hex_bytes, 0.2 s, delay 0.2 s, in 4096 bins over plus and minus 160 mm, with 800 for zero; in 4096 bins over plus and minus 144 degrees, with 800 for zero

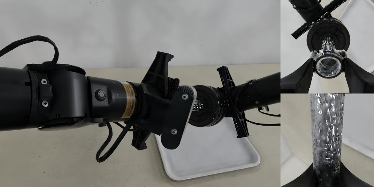R 159 352 338, -68 67 30, 16 53 -83, 21. L 62 258 263, 67 54 51, -28 82 -50, 46. Camera 487, -1 66 75, 100 2 0

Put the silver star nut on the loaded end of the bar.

8008008007FD801801FFF8017F680780D7FCACD9C9
